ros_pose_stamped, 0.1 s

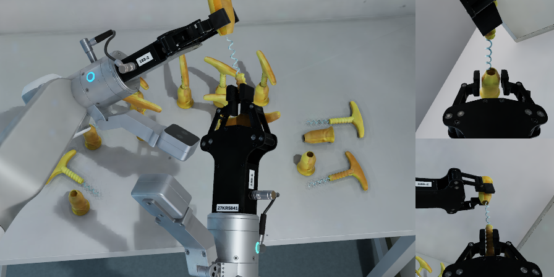R 515 -42 365, 94 -6 35, -27 -76 59, 10. L 585 -20 414, 12 -84 53, 69 -32 -65, 29. Camera 149 1 870, 52 -1 -85, -1 -100 1
right_pose: {position: {x: 0.5149, y: -0.0422, z: 0.3653}, orientation: {x: 0.544, y: 0.173, z: 0.764, w: 0.300}}
right_gripper: {position: 0.0101}
left_pose: {position: {x: 0.5852, y: -0.0201, z: 0.4139}, orientation: {x: 0.131, y: 0.464, z: -0.802, w: 0.353}}
left_gripper: {position: 0.0288}

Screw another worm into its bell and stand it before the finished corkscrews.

right_pose: {position: {x: 0.5198, y: -0.0411, z: 0.3682}, orientation: {x: 0.545, y: 0.173, z: 0.762, w: 0.302}}
right_gripper: {position: 0.0000}
left_pose: {position: {x: 0.5852, y: -0.0200, z: 0.4138}, orientation: {x: 0.131, y: 0.464, z: -0.802, w: 0.353}}
left_gripper: {position: 0.0000}
